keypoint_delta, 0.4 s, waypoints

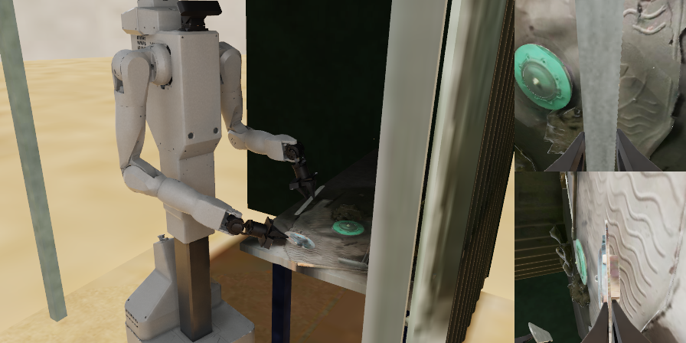R 109 841 1563, 92 35 15, -34 94 -7, 3. L 225 757 1764, 33 94 -11, -82 35 45, 25. Base. Head 0 56. Camera 891, 0 34 94, 100 0 0

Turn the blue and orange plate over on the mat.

R490490508508471490516465491 L501500500518492489478509511 B499500500
